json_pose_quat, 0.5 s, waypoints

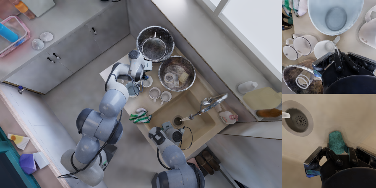R 411 -34 11, -2 15 -99, -99 -13 0, 56. L 664 318 222, -5 -19 -98, 24 95 -20, 7. Camera 357 139 1562, 14 9 -99, 51 -86 -1
{"right": {"position": [0.411, -0.034, 0.011], "rotation": [0.052, -0.749, 0.658, 0.056], "gripper": 0.056}, "left": {"position": [0.664, 0.318, 0.222], "rotation": [0.014, -0.123, -0.987, 0.098], "gripper": 0.007}}

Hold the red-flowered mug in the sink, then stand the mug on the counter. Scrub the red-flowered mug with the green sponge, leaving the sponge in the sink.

{"right": {"position": [0.414, -0.039, 0.025], "rotation": [0.046, -0.750, 0.658, 0.053], "gripper": 0.015}, "left": {"position": [0.678, 0.318, 0.238], "rotation": [0.013, -0.123, -0.988, 0.096], "gripper": 0.000}}
